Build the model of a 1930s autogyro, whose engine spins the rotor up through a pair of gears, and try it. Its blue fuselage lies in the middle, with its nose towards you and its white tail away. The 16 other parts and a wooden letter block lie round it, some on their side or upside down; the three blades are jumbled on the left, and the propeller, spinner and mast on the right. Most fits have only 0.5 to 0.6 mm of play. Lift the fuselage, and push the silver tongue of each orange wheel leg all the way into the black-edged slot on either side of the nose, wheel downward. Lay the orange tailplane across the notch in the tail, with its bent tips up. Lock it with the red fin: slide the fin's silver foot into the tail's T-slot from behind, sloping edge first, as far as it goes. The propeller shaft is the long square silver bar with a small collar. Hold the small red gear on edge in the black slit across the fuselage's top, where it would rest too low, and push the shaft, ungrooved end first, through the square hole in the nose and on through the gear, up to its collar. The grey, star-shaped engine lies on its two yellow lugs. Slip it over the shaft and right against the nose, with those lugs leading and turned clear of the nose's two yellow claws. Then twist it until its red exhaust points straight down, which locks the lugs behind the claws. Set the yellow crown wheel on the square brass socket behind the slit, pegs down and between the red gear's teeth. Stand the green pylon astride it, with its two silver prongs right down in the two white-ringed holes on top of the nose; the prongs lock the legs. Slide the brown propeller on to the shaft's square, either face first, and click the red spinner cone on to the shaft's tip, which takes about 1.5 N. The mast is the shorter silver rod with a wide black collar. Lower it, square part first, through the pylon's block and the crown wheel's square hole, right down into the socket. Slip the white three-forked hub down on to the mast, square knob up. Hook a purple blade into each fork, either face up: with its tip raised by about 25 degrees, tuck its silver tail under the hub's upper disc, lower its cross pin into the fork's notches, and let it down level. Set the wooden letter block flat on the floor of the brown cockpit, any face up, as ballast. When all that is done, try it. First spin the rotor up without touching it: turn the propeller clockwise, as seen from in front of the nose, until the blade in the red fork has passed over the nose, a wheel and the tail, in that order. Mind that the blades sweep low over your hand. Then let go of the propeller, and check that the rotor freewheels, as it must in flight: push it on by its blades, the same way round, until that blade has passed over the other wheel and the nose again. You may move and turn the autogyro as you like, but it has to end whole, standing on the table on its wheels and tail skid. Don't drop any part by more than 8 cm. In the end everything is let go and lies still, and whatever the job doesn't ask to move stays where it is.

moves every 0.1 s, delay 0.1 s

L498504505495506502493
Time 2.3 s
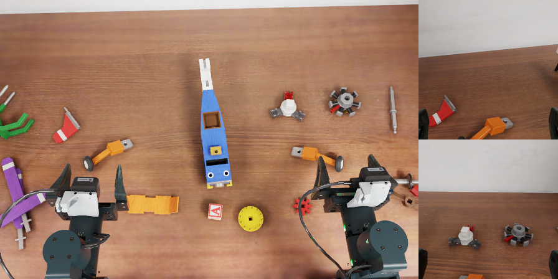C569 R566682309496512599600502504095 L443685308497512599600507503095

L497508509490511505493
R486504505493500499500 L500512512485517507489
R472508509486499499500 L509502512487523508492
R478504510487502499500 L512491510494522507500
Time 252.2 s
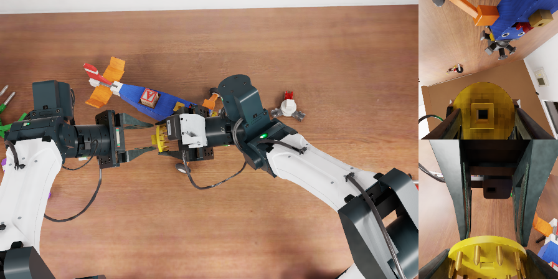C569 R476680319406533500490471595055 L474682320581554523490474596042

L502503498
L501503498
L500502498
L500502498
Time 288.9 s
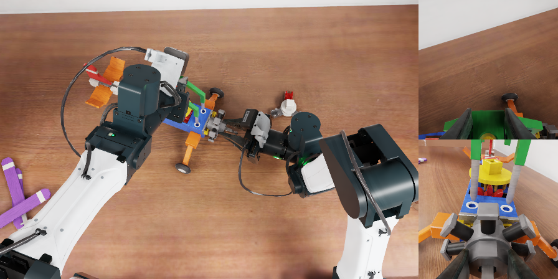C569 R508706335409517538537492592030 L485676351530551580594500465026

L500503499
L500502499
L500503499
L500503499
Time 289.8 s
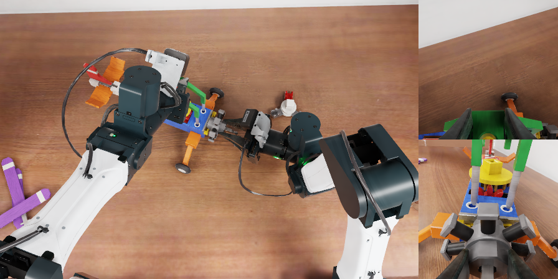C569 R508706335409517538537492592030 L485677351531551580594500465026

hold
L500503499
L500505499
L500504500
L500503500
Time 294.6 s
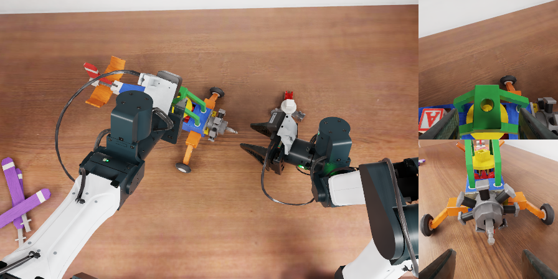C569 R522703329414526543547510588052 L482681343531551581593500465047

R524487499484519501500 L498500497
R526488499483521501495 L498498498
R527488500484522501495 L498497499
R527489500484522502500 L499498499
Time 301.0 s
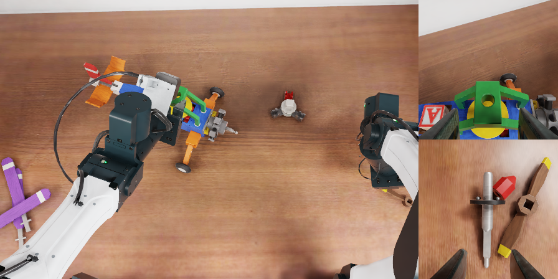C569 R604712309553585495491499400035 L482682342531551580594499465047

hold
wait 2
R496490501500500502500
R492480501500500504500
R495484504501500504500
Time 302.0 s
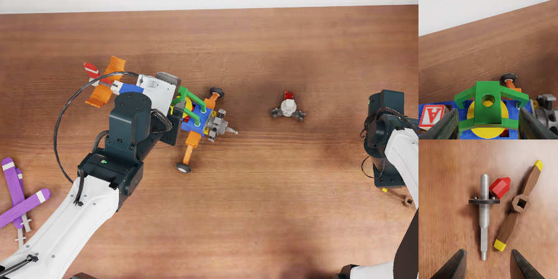C569 R604708309551586495490500400035 L482682342531551580594499465047

R502509502
R500509500498498502500
R499509498497498502500
R498508499497498502500
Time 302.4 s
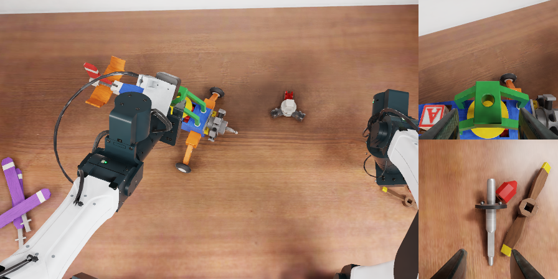C569 R605709310551586497490502401035 L482682342531551580594499465047

R498507499497499502500
R498506499497499502500
R498506499497499502500
R498506499497499501500
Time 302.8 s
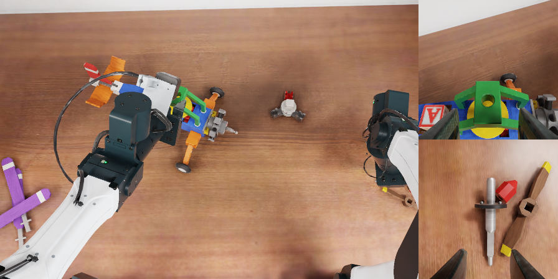C569 R605709310551586497491502400035 L482682342531551580594499465047

R499504499
R499502500
hold
hold
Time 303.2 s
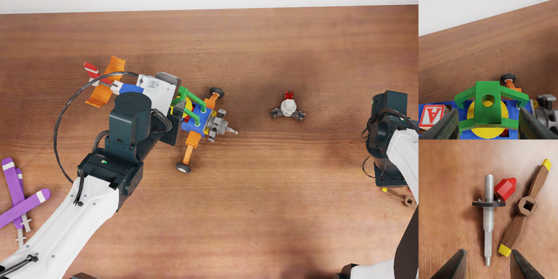C569 R604711310550587495491500400035 L482682342531551580594499465047

hold
hold
R504507500
R509515500
R508514498
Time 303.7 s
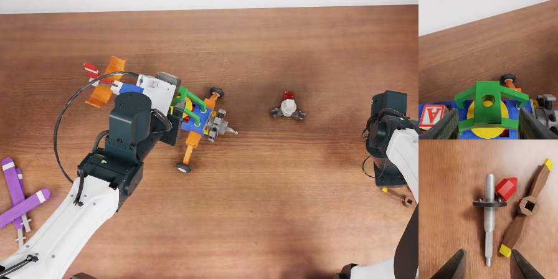C569 R605712311550586497491501400035 L482682342531551580594499465047

R508516494
R508515496
R509516496
R507515495
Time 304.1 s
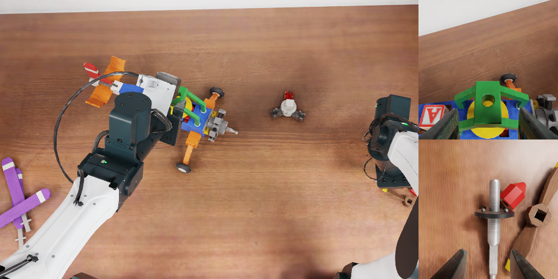C569 R608717310550586496491501400035 L482682342531551580594499465047

R506512496
R505510496
R505509496
R505510496
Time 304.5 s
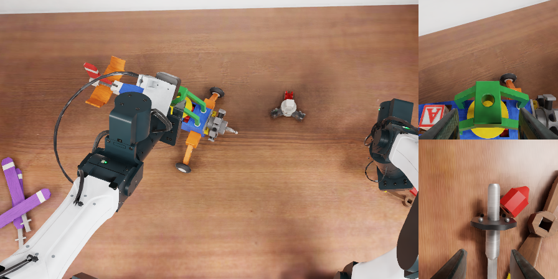C569 R610720310550586496491500400035 L482682342531551580594499465047

R505510496
R504508496
R502505496
R501503497
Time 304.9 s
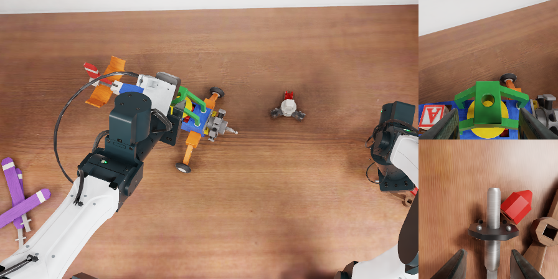C569 R611722310550586495492500400035 L482682342531551580594499465047

R501503497
R501503497
R501503497
R501502498
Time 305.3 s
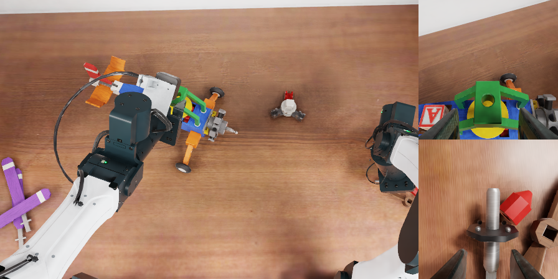C569 R611722309550587495492499400035 L482682342531551580594499465047

R500501499501500500466
R500500500501500500466
R500500499500500500489
R500500499500500500490
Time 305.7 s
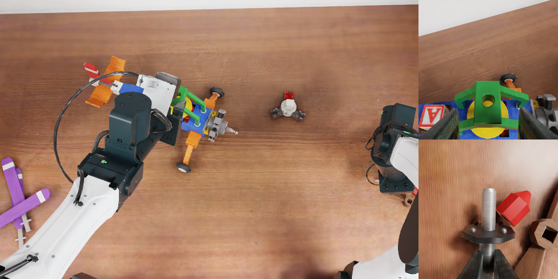C569 R611723309550586496492500400011 L482682342531551580594499465047

R500500499500500500490
R500500499500500500490
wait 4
R499493500 L492498493498499499500
R499486500 L484495486496497497500
R498480502501499499490 L478491482496496495500
R498475507504498498490 L478488482496496493500
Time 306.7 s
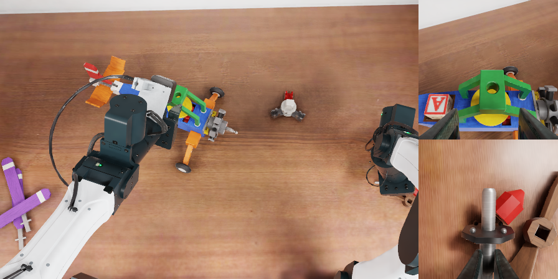C569 R611722307549587493492497400011 L478681339529554579594498466047

R496475512506496496490 L476489478494496491500
R494478514505495495490 L474490475491495490500
R495484512504495496490 L481491481494496491500
R495486509503495495490 L483486482493495490494
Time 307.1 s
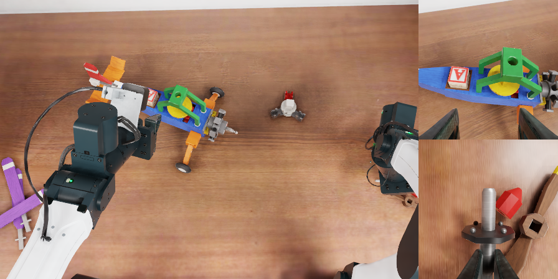C569 R609718308550587497494500400011 L469678331527558576596489474047

R495486507503495494490 L481484479491494488494
R495487506502495494490 L483479484494494489500
R491485508503492493490 L486466490496494487500
R486482511505489491490 L486466488493493485500
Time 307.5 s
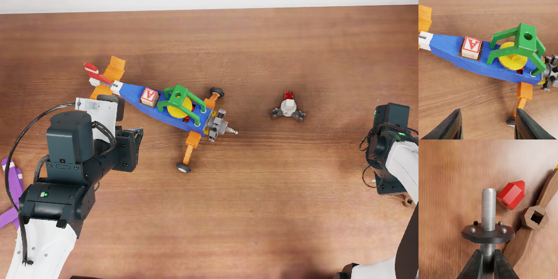C569 R606717308552586500500500400011 L461677322527567569596477485042

R478478514507485488490 L488465489491491484495
R474476515508482486490 L492463492492490483495
R472474514508481485490 L499463497491490483495
R471473514508480484490 L503467501490489483500
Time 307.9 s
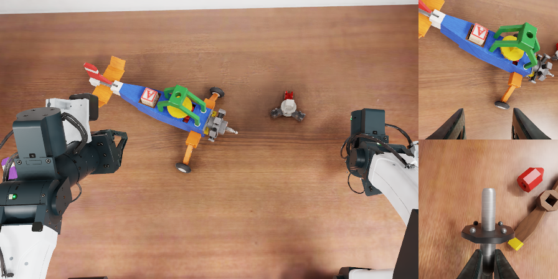C569 R598714311557581514517505402011 L457671317529572563593464499037

R471473514508480483490 L510470507488489483500
R470473514508480483490 L514472510487488482500
R470473513508481483490 L521472516487487482500
R470472514509481483490 L528472518487487483500
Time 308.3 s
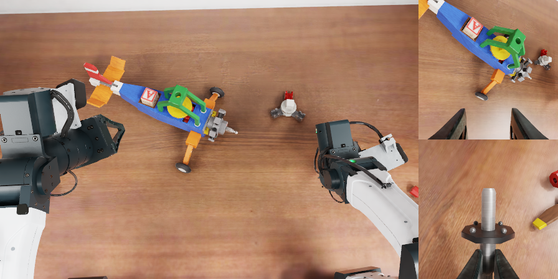C569 R586709315560572534542508409011 L459663317533576555586451516035

R472472513509482484490 L533474522487487483500
R473473511508482484490 L534476524487486484500
R480476508506487487490 L526482521489488488500
R482478508506488488490 L526484522490489490500
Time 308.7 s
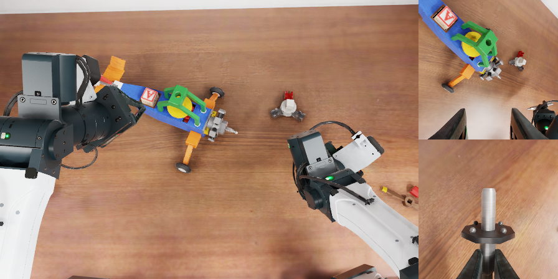C569 R575704318559560554563507423011 L471656323542578547573441534035

R481478509507488488490 L529484524490489491500
R478478508507487488490 L533484526491490491500
R474476508507484487490 L531498527492491493500
R470475509507482486490 L528510527494492495500
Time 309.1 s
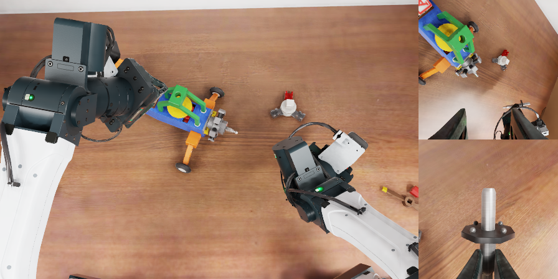C569 R567700321554552566575506434011 L481652330545579542565438545035

R467474509507481484490 L518510521497494497500
R467474509506480482490 L509504513499495498500
R467475508506480482490 L502498507500497499500
R467476507505480481490 L502498506
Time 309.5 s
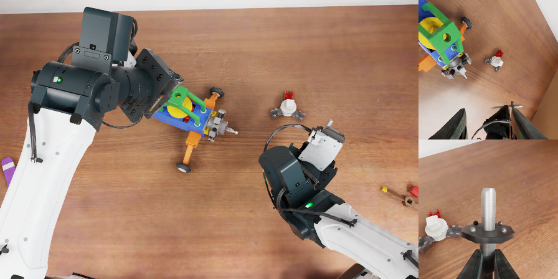C569 R557695325544541580587504451011 L485655334546579541561438549035

R466477506505479480490 L502498505
R465479506504479480490 L502498505
R464482506503479479490 L502498505
R461486507502477479490 L501498504
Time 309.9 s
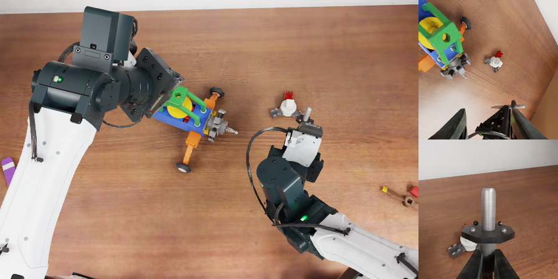C569 R547687327530526592595496470011 L486655334546579541561438550035

R458488508502476479490 L501499503
R456488508503475480490 L500499502
R454487508503475481490
R453487508504474481490
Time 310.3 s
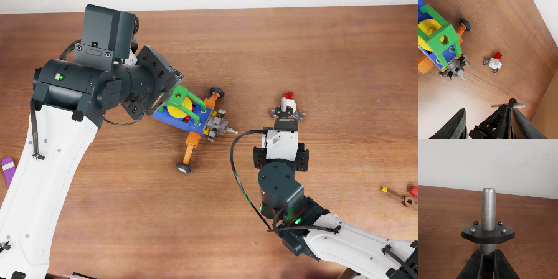C569 R536683330513518598598481490011 L486655335546579542561438550035

R451484508505474483490
R449481509506473484490
R447476510507473485490
R446471511509473487490
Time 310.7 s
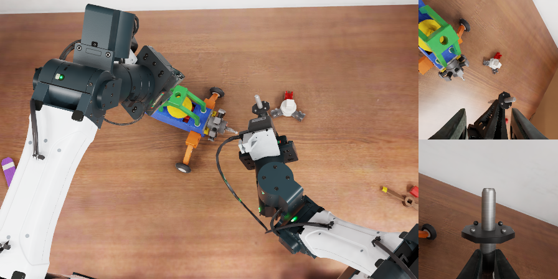C569 R524681332490515598591462515011 L486655335546578542561438550035

R446470510509472488490
R449472509509473489490
R461477507507480492490
R464481506506482493490
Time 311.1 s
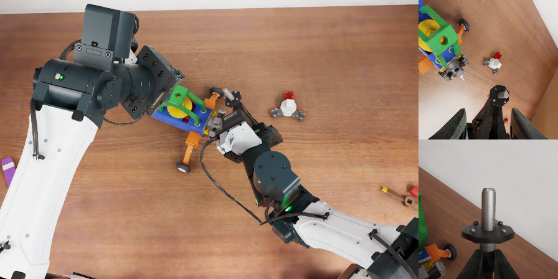C569 R513676335471511595582451531011 L486655335546578542561438550035

R467482506505484494490
R469480507506485495490
R473480505505486496490
R476482505505488497490
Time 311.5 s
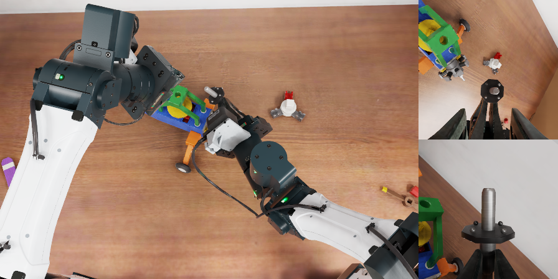C569 R506674336458511590571443541011 L486655335546578542561438550035

R478483504504490498490
R479483504504491498490
R481483504504492499490
R482483505504492499490
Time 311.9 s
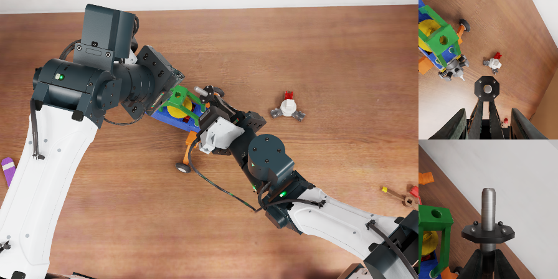C569 R502673336452512587566440545011 L486655335546578542561438550035

R482484505504492499490
R485485504503494500490
R487486503502495501490
R490487503502497502490
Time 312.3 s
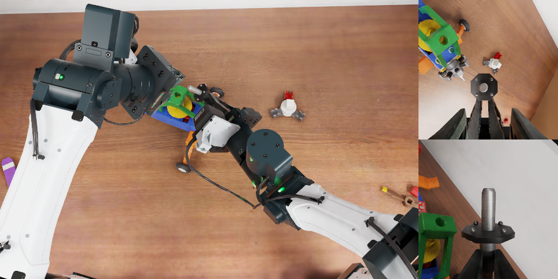C569 R500672337448512584562437547011 L486655335546578542561438550035

R491486504502497502490
R491486504502498503490
R491486504502498503490
R493489503502498502490
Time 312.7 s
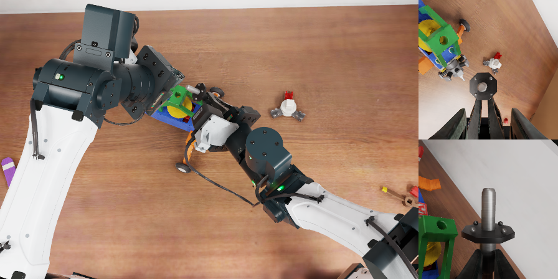C569 R498670337446511584562437547011 L486655335546578542561438550035

R495494501
R497498500
hold
hold
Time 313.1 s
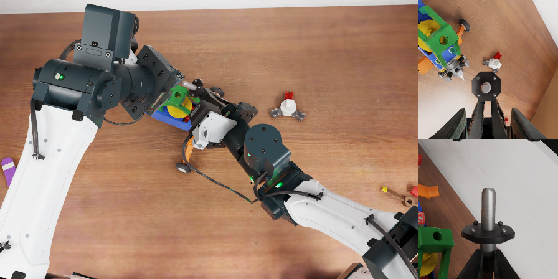C569 R497669338445510583561437548011 L486655335546578542561438550035

hold
L503507504501499501500
L506512507
L506519506500499501500
L504523500496499501500
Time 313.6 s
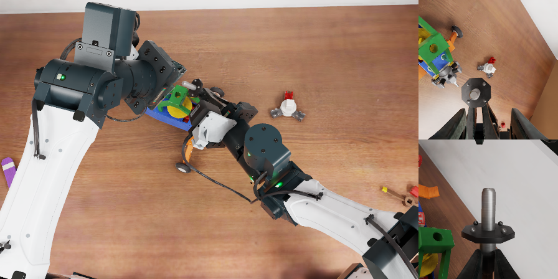C569 R497669338445509583561437548011 L487654338546576547561435546035

L503524498495498501500
L504520499495498501500
L505520499495498501500
L504518498495499500500
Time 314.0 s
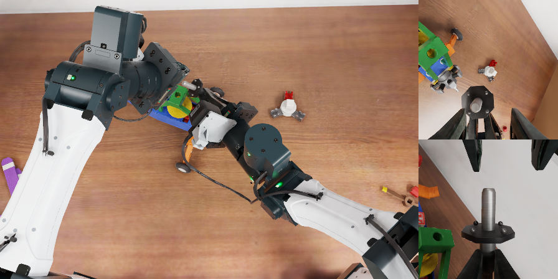C569 R497669338445509583561437548011 L488657340545576547561435546035

L503518498495499500500
L504519498495499500500
L505520498495499500500
L505520497495499500500
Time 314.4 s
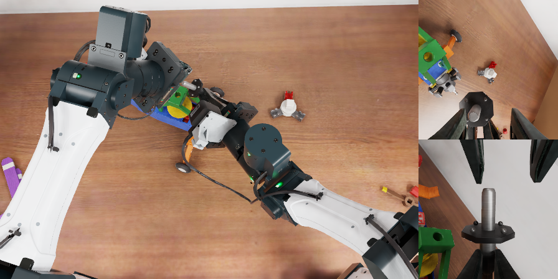C569 R497669338445509583561437548011 L489659341545576547561435546035

L503517496495499500500
L502515495495498501500
L501514494495498501500
L501514494495499500500
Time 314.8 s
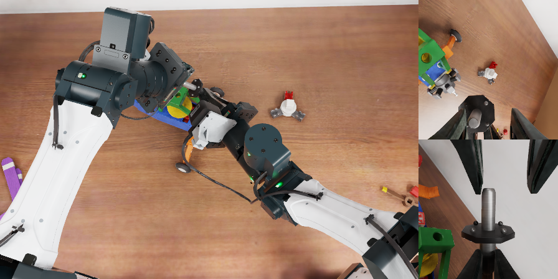C569 R497669338445509583561437548011 L490660341545576547561435546035

L500513495495499500500
L500513495495499500500
L500510496496499500465
L501507496497499500465
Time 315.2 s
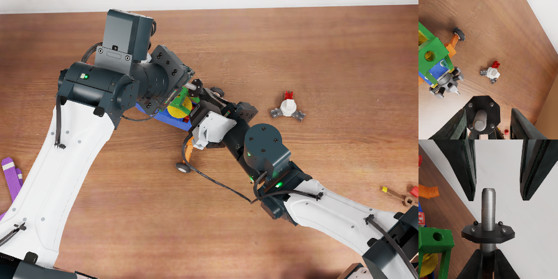C569 R497669338445509583562437548011 L490662341544577546561437548023

L501503498499500500489
L502502498499500500492
L502502498499500500492
L502501498499500500492
L502501498
L502501498
L502501498
L501501498
L501501498
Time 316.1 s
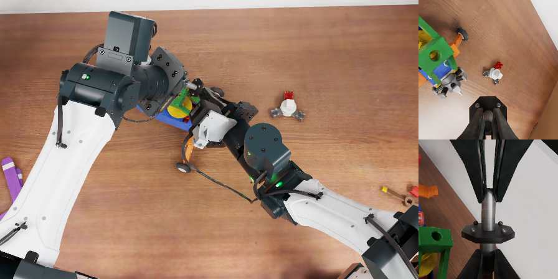C569 R498669338445510583562437548011 L489663341543578545561438549009

L501501498
L501501498
L501500498
L501500499
L501500499
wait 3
R500499500500500500518
R500499500500500500518
R501499500500500500513
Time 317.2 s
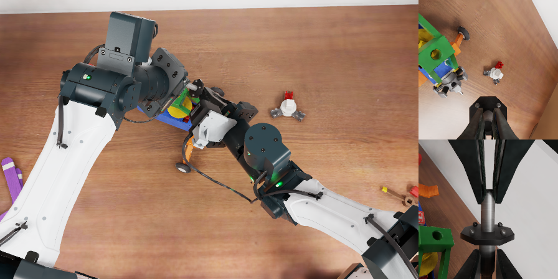C569 R498669338445510583561437548027 L491664339544579542562439550009

L496496506
L494496507503498500492
L495496506503498500492
R504499492 L496496505
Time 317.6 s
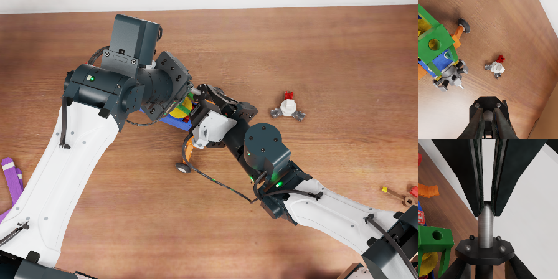C569 R497669338445510583561437548027 L491664339545579543561438549009

R508498487 L496498503
R509500487 L496498503
R509504486 L497498502
R509509486 L498499501
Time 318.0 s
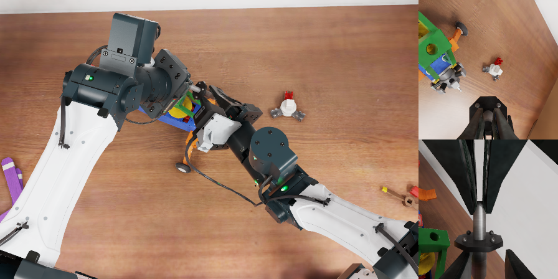C569 R500666335445507583563437546027 L491664340545578544561438549009

R509510486497500498500 L498499500
R508510487497500498500
R507510488497500498500
R506511489498500498500
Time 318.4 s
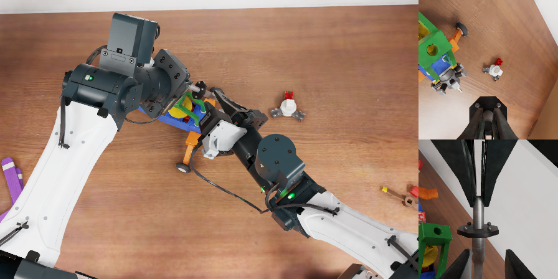C569 R502665332445507583562437547027 L491664340545578544561438549009

R506511489497501498500
R506512490497501498500
R505510492 L500498500
R505511496498501498500 L500498500
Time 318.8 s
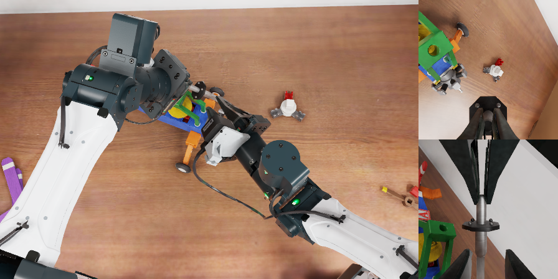C569 R502665330444507583562437547027 L491664340544578544561438550009

R504512497497501498500 L500498500
R504513497497501498500 L500498500
R504512497497502498500 L500498500
R504512497497502498500 L500498500
R503509498 L500498500
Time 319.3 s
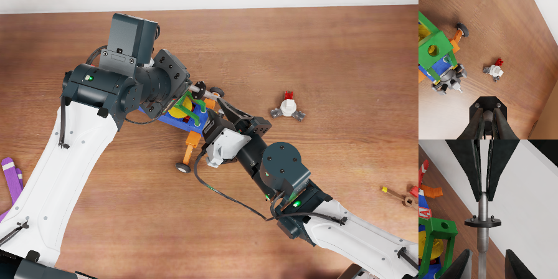C569 R503666329444508583561437548027 L491664340544578544561438549009

R503505500 L500498500
R502503500
hold
hold
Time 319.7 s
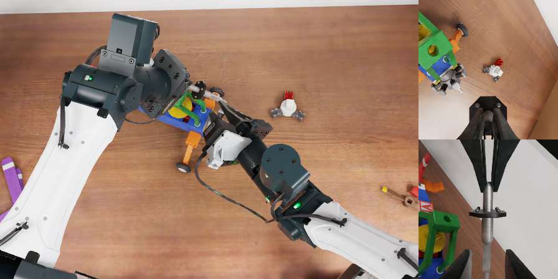C569 R504668329445510583561437548027 L490664340544578544561438549009

hold
hold
R508502494499504506510 L499497502501503506492
R517504488498509511510 L498494504502505512492
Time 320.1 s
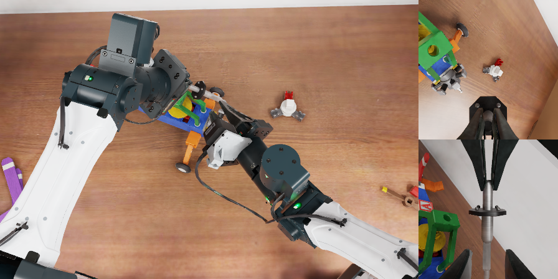C569 R504668329446510583562438548029 L490664340544578544561438549009

R519505486497513516515 L497491507504507517492
R517504488496516519510 L498494512505508520492
R511505491495517520514 L499499512504510523492
R507507493495519521510 L499499513504511525492
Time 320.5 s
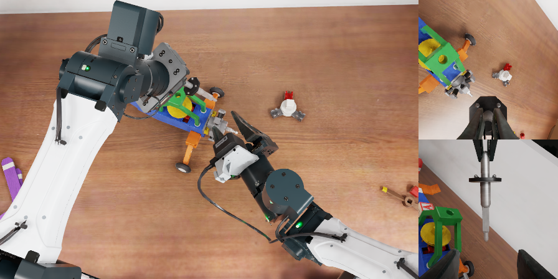C569 R507669322454502589577451541050 L488659340532584544574448543009

R500511495494519520515 L498497514504511525492
R495517496492520519511 L497497514505511525492
R488516498493521519510 L496497514505510525492
R481509500494522521505 L496498512504510526492
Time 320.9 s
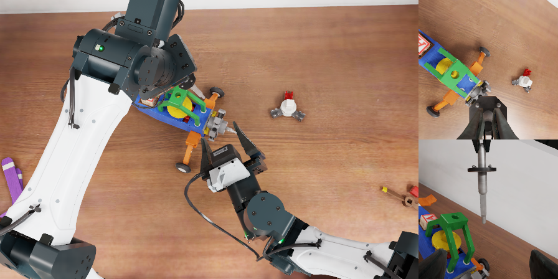C569 R503673318468500595590469531067 L486656343517587545588466533009

R474504502495521521500 L496499512504510525492
R472502502496520521500 L497499512504509524492
R480501503498517517500 L497501510502507519492
R482502504498514514500 L498504509502506516492
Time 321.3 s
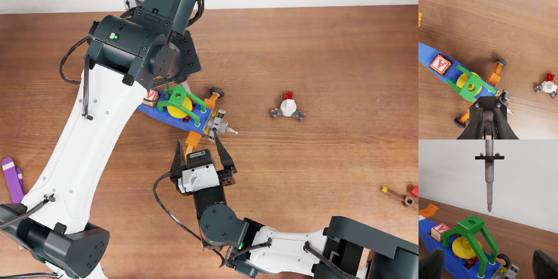C569 R492674317484500599598487516069 L484654345502587548596484524009

R482502504498512511500 L499506508501505514492
R479502503498509510500 L500507507500505513492
R481504502499507508500 L502508507500505512492
R486505502499506506500 L502509506499504510492
